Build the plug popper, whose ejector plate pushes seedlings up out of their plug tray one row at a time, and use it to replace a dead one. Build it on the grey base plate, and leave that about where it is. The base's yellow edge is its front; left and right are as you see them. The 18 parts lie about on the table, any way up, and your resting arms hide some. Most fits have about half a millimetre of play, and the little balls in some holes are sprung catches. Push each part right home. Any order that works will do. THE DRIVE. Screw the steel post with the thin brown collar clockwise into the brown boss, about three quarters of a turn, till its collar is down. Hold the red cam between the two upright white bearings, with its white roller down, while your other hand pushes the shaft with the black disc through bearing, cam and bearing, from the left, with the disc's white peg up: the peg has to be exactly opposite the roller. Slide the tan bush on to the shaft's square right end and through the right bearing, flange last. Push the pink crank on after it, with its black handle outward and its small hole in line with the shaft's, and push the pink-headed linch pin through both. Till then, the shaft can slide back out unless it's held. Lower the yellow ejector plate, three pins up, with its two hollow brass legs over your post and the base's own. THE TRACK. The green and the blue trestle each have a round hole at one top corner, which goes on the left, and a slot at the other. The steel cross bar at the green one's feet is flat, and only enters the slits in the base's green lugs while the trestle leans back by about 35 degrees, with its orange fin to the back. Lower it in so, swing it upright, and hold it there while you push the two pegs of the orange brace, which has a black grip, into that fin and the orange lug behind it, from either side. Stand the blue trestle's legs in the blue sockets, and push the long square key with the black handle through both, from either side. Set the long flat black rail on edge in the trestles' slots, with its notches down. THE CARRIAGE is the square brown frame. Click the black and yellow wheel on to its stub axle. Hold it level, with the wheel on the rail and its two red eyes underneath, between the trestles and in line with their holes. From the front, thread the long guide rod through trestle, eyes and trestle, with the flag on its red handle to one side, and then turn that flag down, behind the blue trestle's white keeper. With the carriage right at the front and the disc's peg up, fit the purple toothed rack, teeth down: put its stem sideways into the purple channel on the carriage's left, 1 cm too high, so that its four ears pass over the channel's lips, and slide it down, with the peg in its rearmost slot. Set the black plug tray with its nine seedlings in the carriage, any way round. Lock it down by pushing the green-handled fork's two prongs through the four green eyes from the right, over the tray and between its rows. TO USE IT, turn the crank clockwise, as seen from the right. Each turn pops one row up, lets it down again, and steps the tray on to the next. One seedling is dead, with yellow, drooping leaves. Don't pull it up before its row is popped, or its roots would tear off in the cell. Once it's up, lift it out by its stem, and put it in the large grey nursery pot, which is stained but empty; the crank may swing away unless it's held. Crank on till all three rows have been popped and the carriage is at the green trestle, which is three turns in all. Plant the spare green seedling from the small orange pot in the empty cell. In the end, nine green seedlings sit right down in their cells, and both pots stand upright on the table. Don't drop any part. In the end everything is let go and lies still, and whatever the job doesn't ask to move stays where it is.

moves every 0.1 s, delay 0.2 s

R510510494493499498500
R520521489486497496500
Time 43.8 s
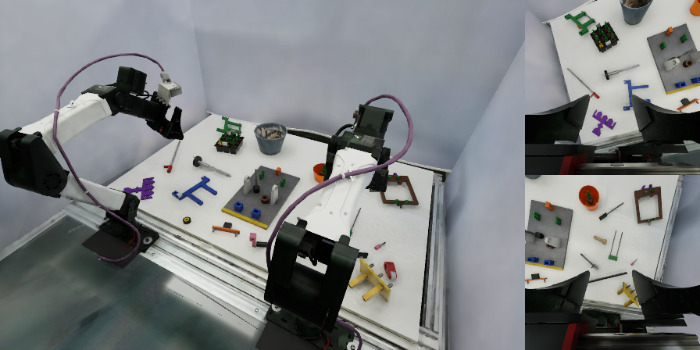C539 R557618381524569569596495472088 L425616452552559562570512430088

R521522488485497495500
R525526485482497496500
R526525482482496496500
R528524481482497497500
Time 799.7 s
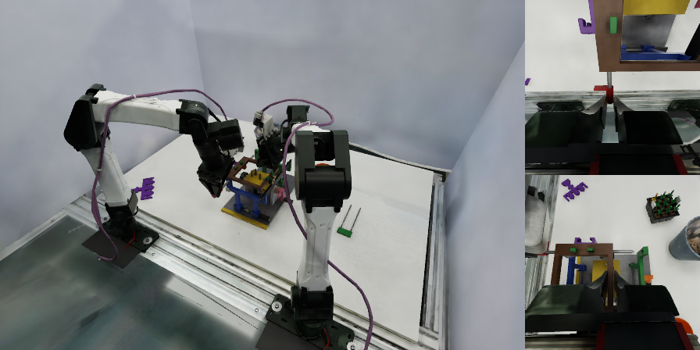C539 R493637431423549541547501588011 L465641399513596523588500452013

L505500508
L505500508
L503500505
L501500502
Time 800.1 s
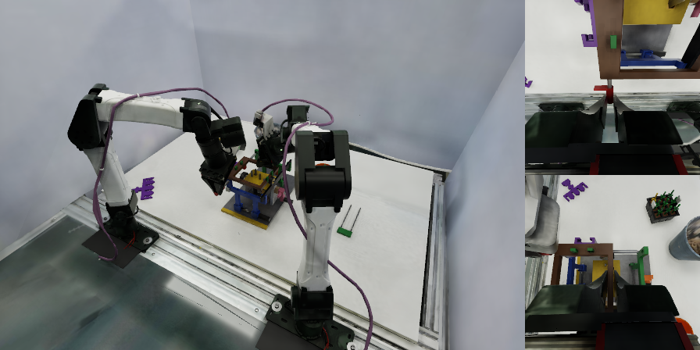C539 R493637431423549541547501588011 L466641401513596523588500452013

hold
hold
hold
hold
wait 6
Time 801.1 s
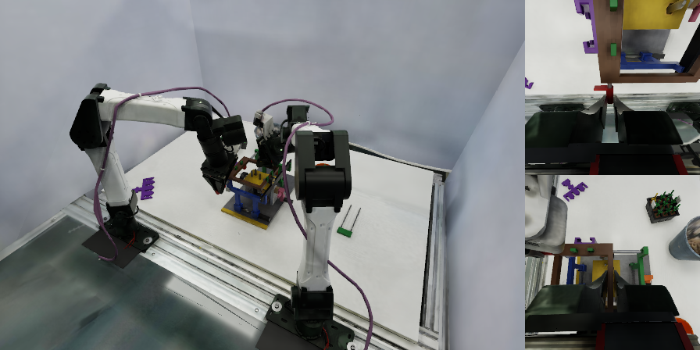C539 R493637431423549541547501588011 L467641402513596523588499452013

R500501500
R499501501500499501490 L501500500499499501490
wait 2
L499500498
L499500498
L499500498
L499500498
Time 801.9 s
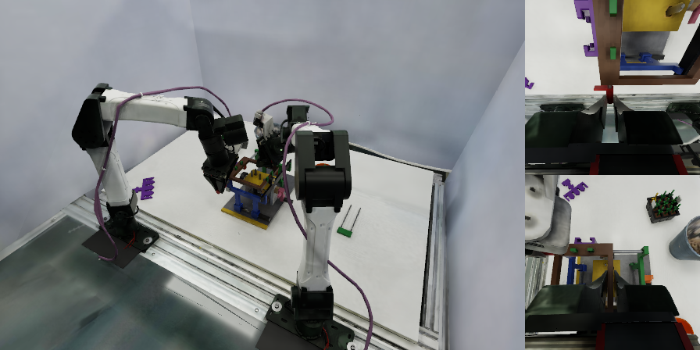C539 R493637431423549541547501588011 L467641403513597523588500452013

L499500498
L499500498
L499500498
L499500498
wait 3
R501499502
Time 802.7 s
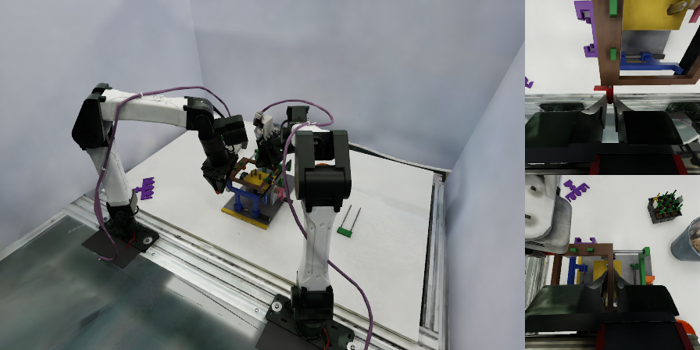C539 R493637430422549540546502589011 L467641403512597522588500452013

R501499502
R501499502
R501499502
R501499502
R501499502
R501499502
R501499502
R501499501
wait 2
R501499501 L501500501
R501499501 L502500503
L502500504
L503500505
L504500506
L505500508
L505500509
L505500509
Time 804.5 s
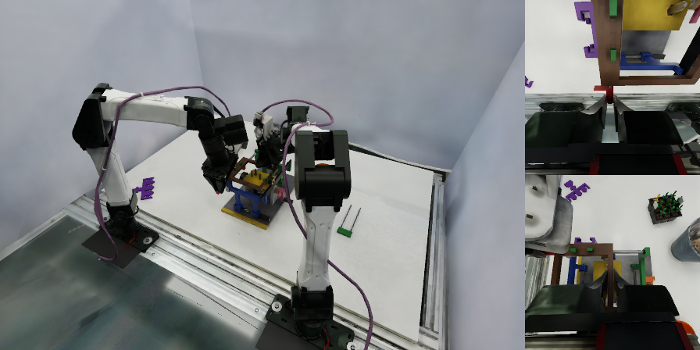C539 R493637430422549540546502589011 L467641403512597522588500453013

L504500508
L504500507
L503500506
L503500505
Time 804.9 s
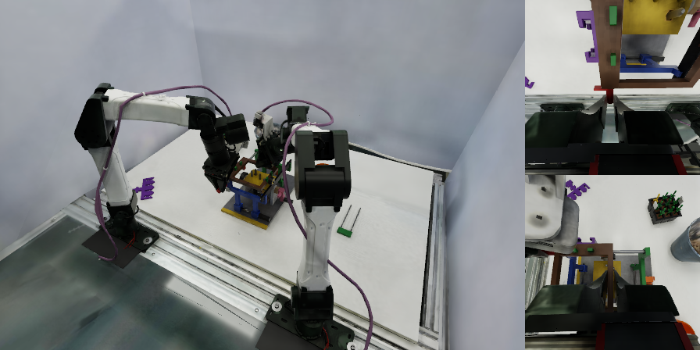C539 R493637431422549540546502589011 L468641404512597522588500453014

L503500505
L503500505
L503500505
L503500505
L503500505
L502500504
L501500503
L501500502
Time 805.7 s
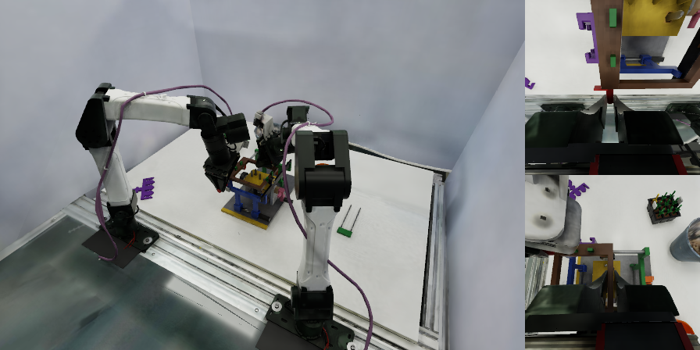C539 R493637431422549540546501589011 L468641404512597522588500452014

L501500502
L500500502
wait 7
R500500499499500500520 L500499501
R500500499499500500520
R500500499499501500519
R501501497
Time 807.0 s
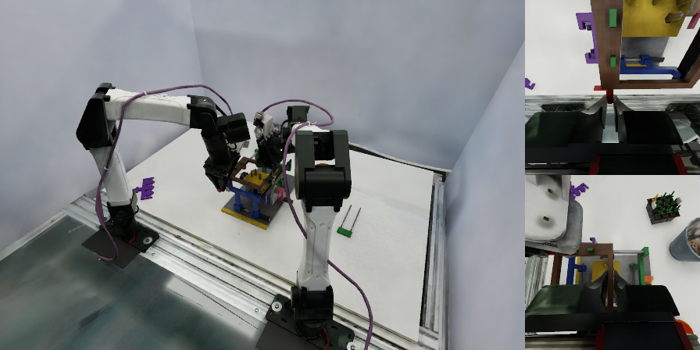C539 R493637431423549541547500588020 L468641405512597521588500452013

R501503497
R501503497
R501503497
R501503497
R501503497
R501503497
R501503497
R501503497
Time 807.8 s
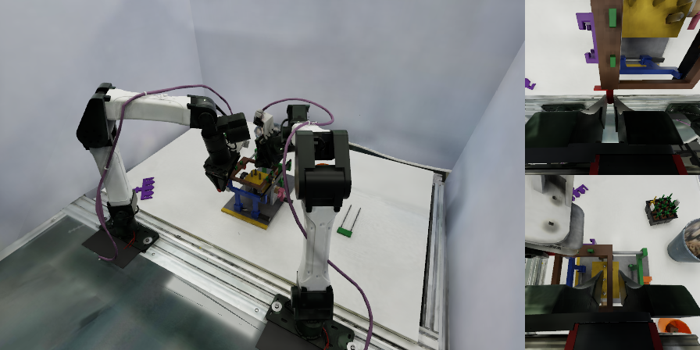C539 R493636432423548541547500588030 L468641405511597522588500452013

R501503497
R501503497
R501503497
R501504497
R501504497
R501504497
R501504497
R501504497 L502500502
R501504497 L503500504
R501505498 L503500506500501500490
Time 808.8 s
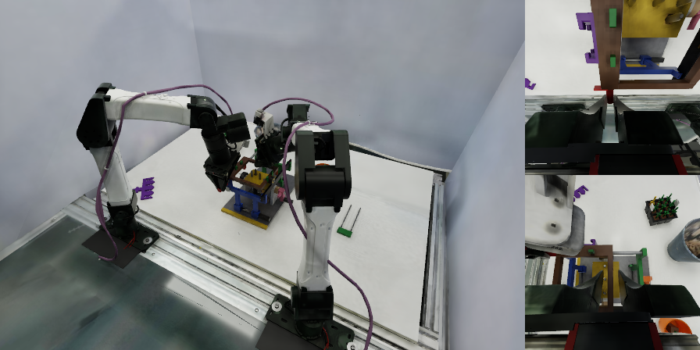C539 R493636431423548541547500588030 L468641405512597522588500452014

R501504498 L504500507
R501503499 L504500508
R501503500 L505500509
R500502500 L503500507
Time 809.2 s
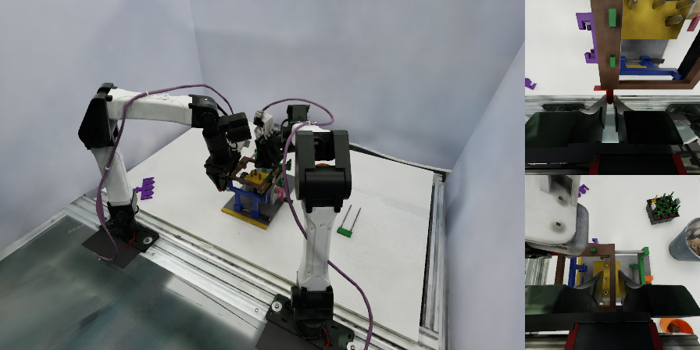C539 R493636431423549541547501588030 L468641406511597522588501453014

R501502500 L502500505
R501502500 L501501504
R501502500 L501501503
R501502500 L501500503
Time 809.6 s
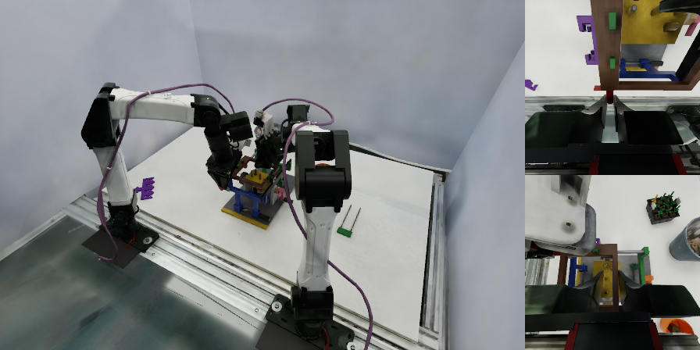C539 R493636431423549540547502588031 L469641407511597522588501453014

R501502500 L501500503
R501502500 L501501503
R501502500 L501500503
L501500503
L501501503
L501500503
L501500503
L501500503
L501500503
L501500503
L501500503
L501500503
L501500503
L501500502
L501500502
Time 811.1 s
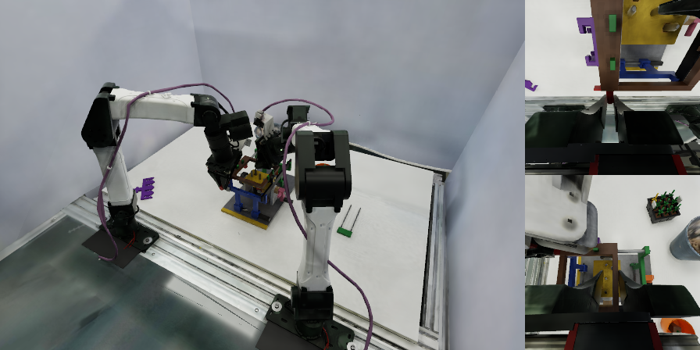C539 R493637431423549541547502588031 L469641407511597521588500452014

L501500502
L501500502
L501500503
L501500503
L501500502
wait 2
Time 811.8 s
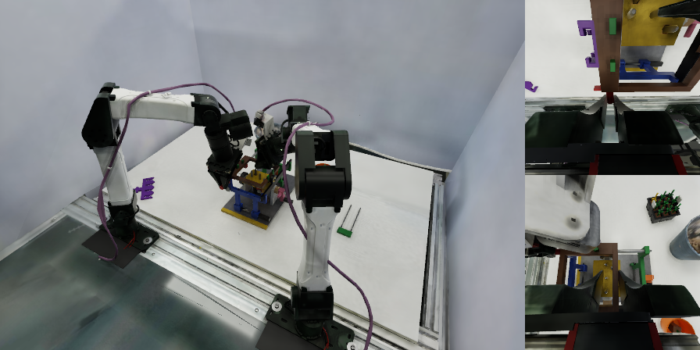C539 R493637431423549541547502588031 L469641408511597521588500452014

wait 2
L506499498497501494490
L512499496494503489490
L512498496491503483490
L513497495489503478490
L513496495488503474490
L513495494488503473490
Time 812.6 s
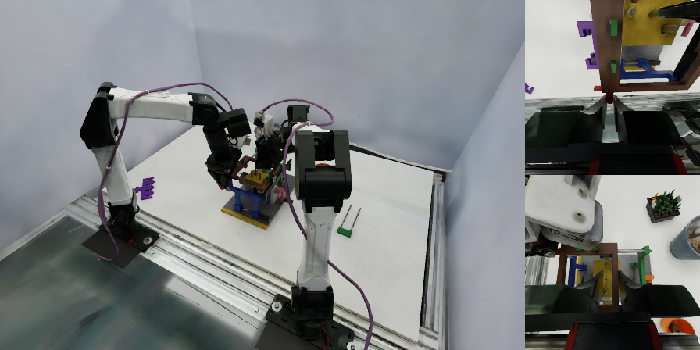C539 R493637431423549541547502588031 L469641408516597516587493452014

L513494494488504473490
L513493494488504473490
L512492494488504472490
L512491494488504472490
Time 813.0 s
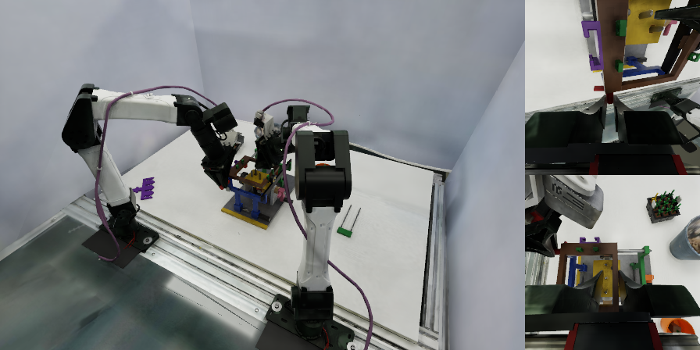C539 R493637431423549541547502588031 L470640408535593505584471454014

L512490494488504471490
L512489494488504471490
L512488495488503471490
L512487495488502471490
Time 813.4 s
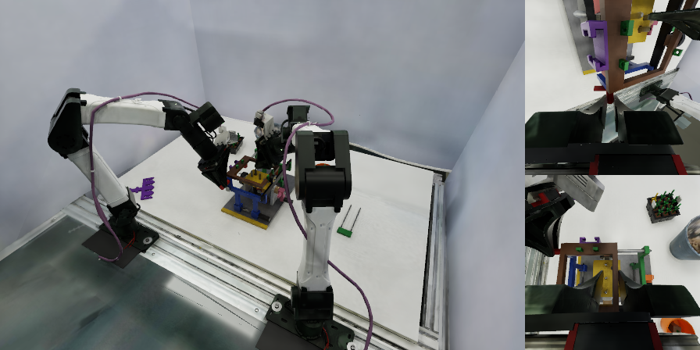C539 R493637431423549541547502588031 L470640408554584495576449459014

L512485496488502470490
L511484496488502470490
L511482497489502469490
L511481498489502469490
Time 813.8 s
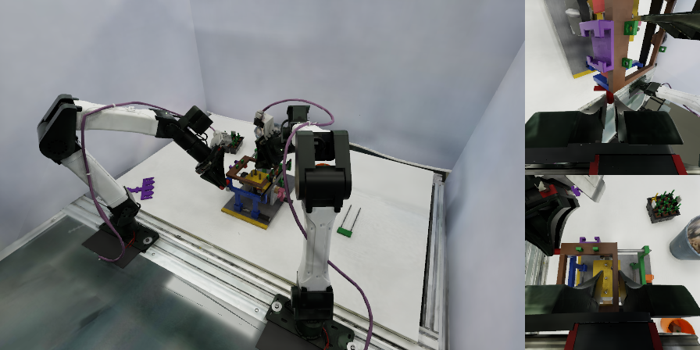C539 R493637431423549541547502588031 L470640408570570486563430466014

L510482499490502470490
L510483500490502471490
L508483500490502472490
L507484501491502473490
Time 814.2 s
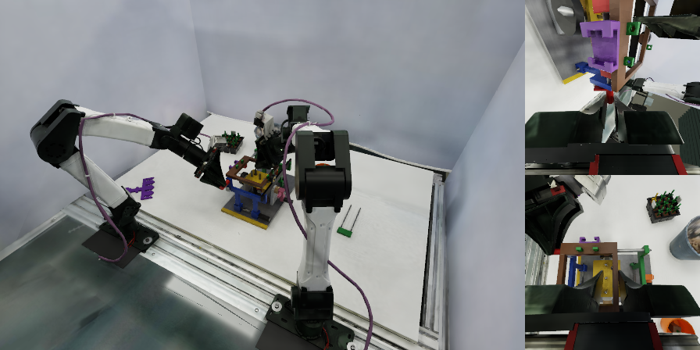C539 R493637431423549541547502588031 L470640408583552480547415475014

L505484501492502475490
L504485500493502476490
L504485500494501478490
L503485500495501480490
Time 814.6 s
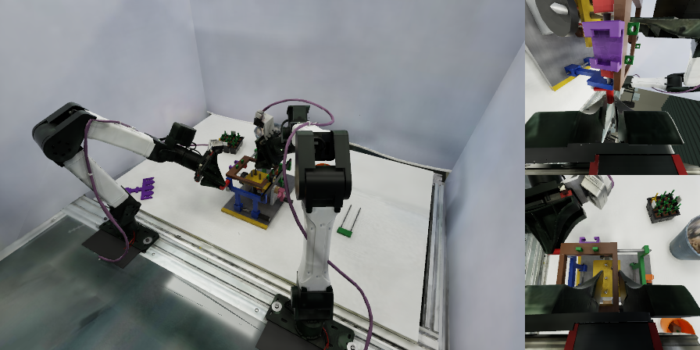C539 R493637431423549541547502588031 L469639408591533475530406485014

L502485499496501482490
L501485499497500483490
L500485498498500484490
L500485498498500485490
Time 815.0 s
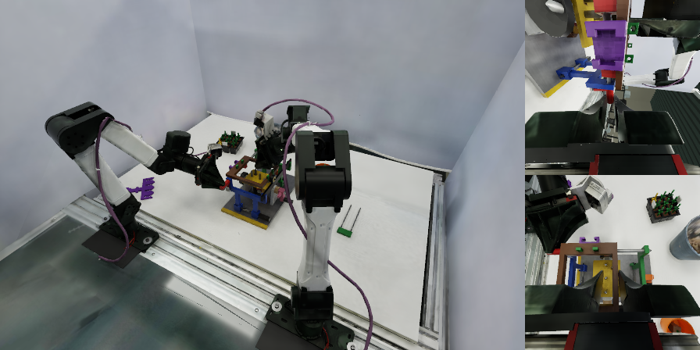C539 R493637431423549541547502588031 L469639408595518473516402492014

L499490498497500488490
L499494497497500492490
L498497497497500495490
L498499497496500497490
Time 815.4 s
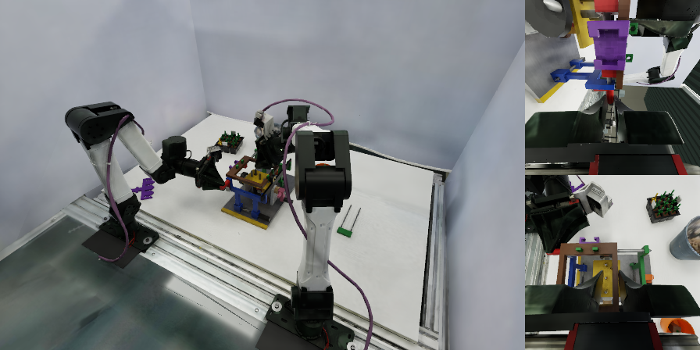C539 R493637431423549541547501588031 L469639408596508473507400497014

L498502497496500498490
L500500498498500498490
L502498500499499498490
L501498500
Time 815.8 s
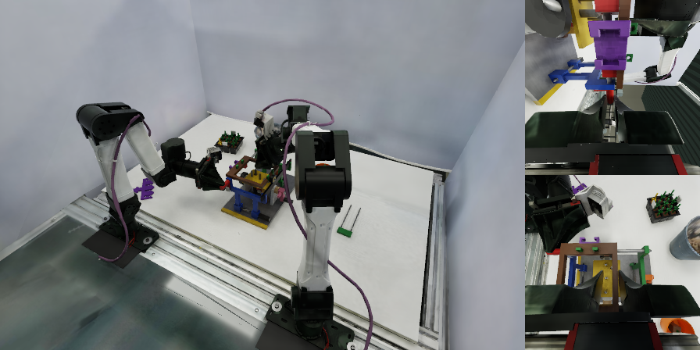C539 R493637431423549541547501588031 L469639408596504472504400499014

L501498500
L501498500
L501498500
L501498500
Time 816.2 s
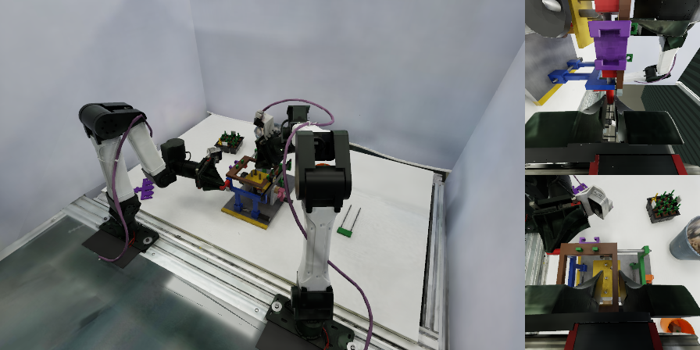C539 R493637431423549541547501588031 L469639408596504472504400499014

L501498500
L501498500
hold
hold
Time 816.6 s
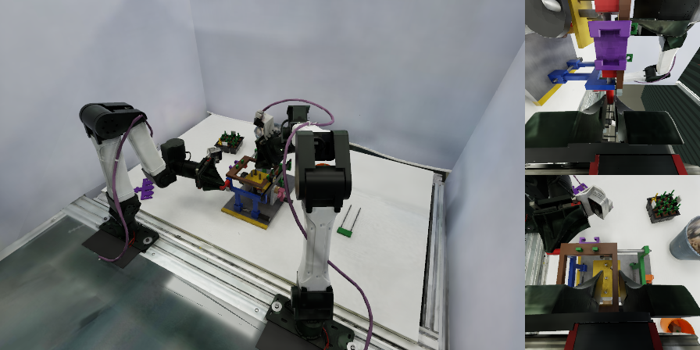C539 R493637431423549541547501588031 L469639408596504472504400499014

hold
hold
hold
hold
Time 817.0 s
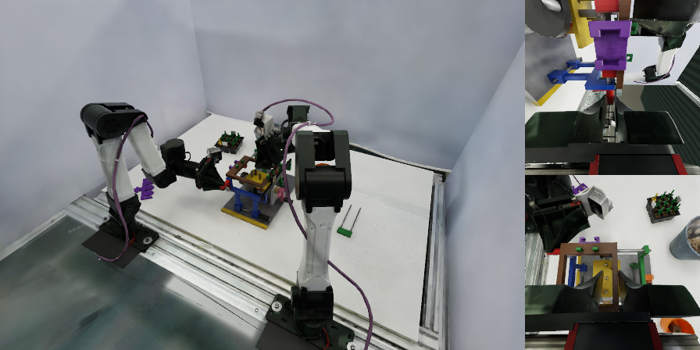C539 R493637431423549541547501588031 L469639408596503472503400499014

hold
hold
L500500499
L499499498500501500490
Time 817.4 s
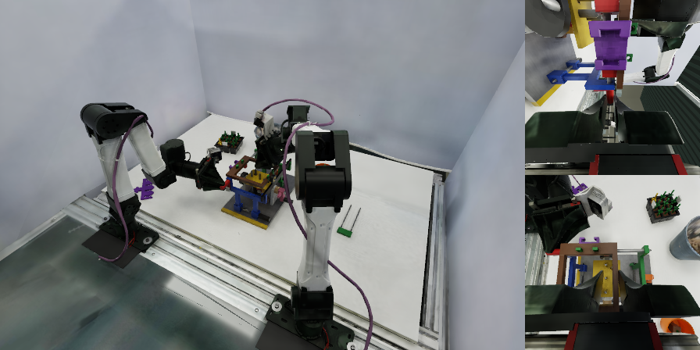C539 R493637431423549541547501588031 L470639408596503473503400500014

L499499498500501500526
L499499498500502500526
L499499498500502500524
L496501491500506501500
L495503488499508502500
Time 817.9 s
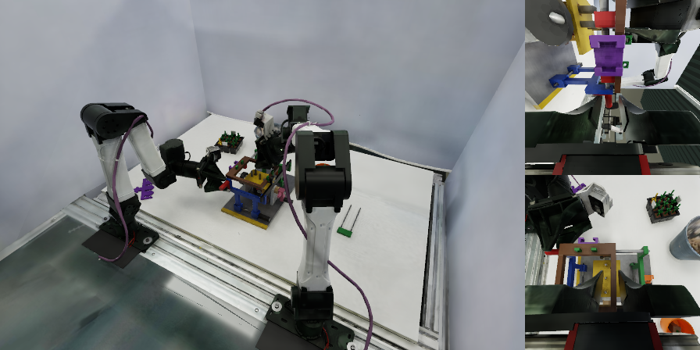C539 R493637431423549541547501588031 L471638410598502478502400499038

L495503488499508502500
L495503488499508502500
L495503488499508502500
L495503488499508502500
L495503488499508502500
L495503488499508502500
L495503489499508501500
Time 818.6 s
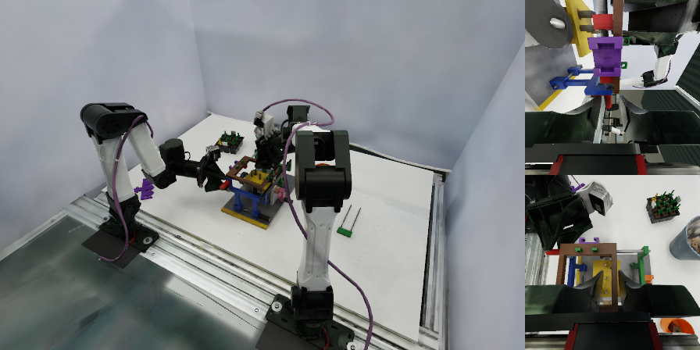C539 R493637431423549541547501588031 L471638410598502479502400499039

L495503490499507501500
L496502490499507501500
L496502490499507501500
L496502490499507501500
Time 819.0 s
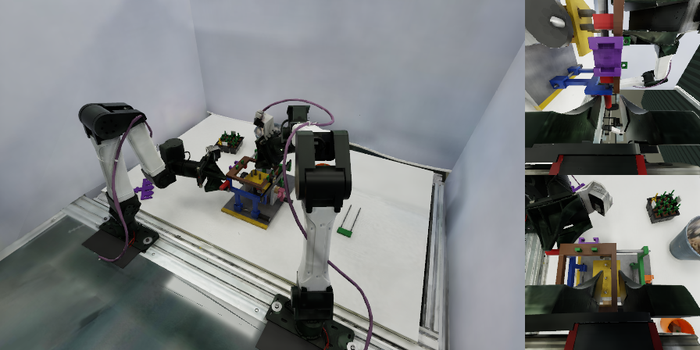C539 R493637431423549541547501588031 L471638410598503479503400499039

L496502490499507501500
L496502490499507501500
L496502491499506501500
L496502492499505501500
L497502495499503501500
L498502496
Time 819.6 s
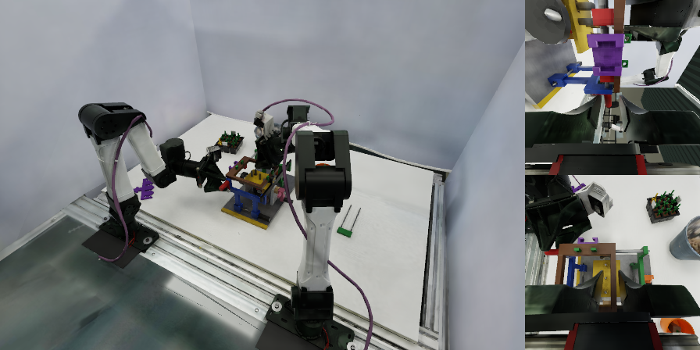C539 R493637431423549541547501588031 L470638409597503475503400499039

L499500498
L499499498
L499499498
L499499498
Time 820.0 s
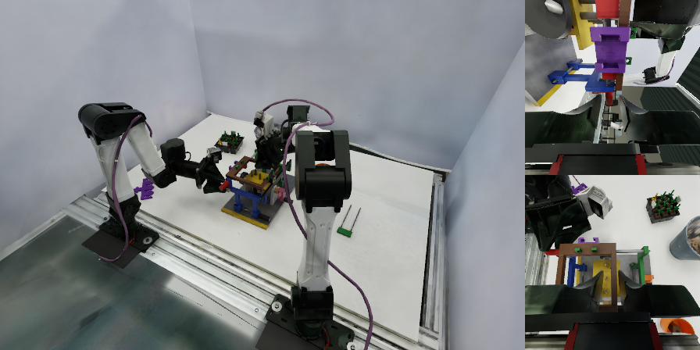C539 R493637431423549541547501588031 L470639408596504474504400500039

L499499498
L499499499
L499499498
L499499498
L499499499
L499499499
L491500498501504499500
L485501497501506499500
L482501497501506500500
L484501500501504500500
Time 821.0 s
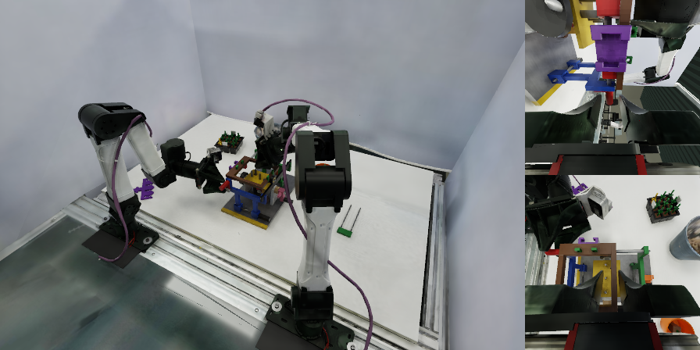C539 R493637431423549541547501588031 L469639408596504472504400500039

L486500501500502500500
L489500503500500500500
L490501503
L491501503500499500500
